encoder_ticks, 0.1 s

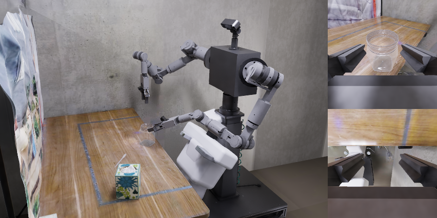R joints 130 -52 -82 -100 51 140 28, 395 -478 165, 0 -1 -100, -1 -100 1, 74. L joints 63 96 -34 -87 19 44 -45, 469 -77 118, 61 -67 -43, -74 -67 0, 74. Camera 1021 1679 921, -32 -88 -34, -94 34 0
3529,1461,1110,911,2627,3640,2371,74,2767,3138,1658,1061,2260,2550,1541,74

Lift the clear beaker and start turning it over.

3529,1461,1110,911,2627,3640,2371,74,2748,3148,1655,1096,2251,2530,1537,74
